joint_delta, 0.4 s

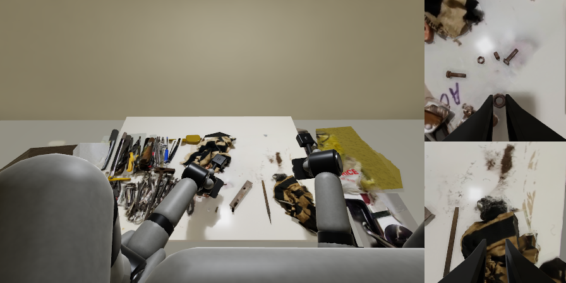R joints 17 1 3 -124 -42 70 -45, 511 -233 141, 53 8 -84, 14 -99 0, 18. L joints 2 14 -26 -94 -3 55 -14, 502 61 42, 38 -26 -88, -55 -83 1, 12. Torso joints 327. Base. Camera 64 61 738, 70 1 -71, 1 -100 0

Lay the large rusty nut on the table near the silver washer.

R500500500500500500500501 L530539497416519530515488 B500500500
